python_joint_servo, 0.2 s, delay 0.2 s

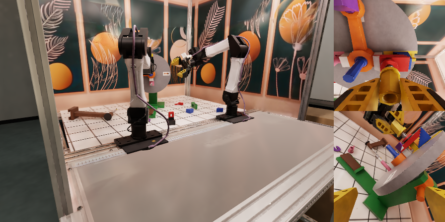R joints 5 83 66 -23 -64 -78, 345 -136 278, 29 91 -28, 77 -4 64, 92. L joints -36 76 43 34 -2 -91, 356 55 304, 83 -56 3, -1 3 100, 24. Camera -667 608 328, 80 -54 -26, -55 -83 0
right.servo_j([0.081, 1.440, 1.156, -0.394, -1.119, -1.360])
right.gripper.move(0.092)
left.servo_j([-0.623, 1.324, 0.753, 0.601, -0.032, -1.595])
left.gripper.move(0.024)

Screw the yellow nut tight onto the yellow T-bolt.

right.gripper.move(0.093)
left.servo_j([-0.623, 1.345, 0.761, 0.619, -0.040, -1.321])
left.gripper.move(0.012)
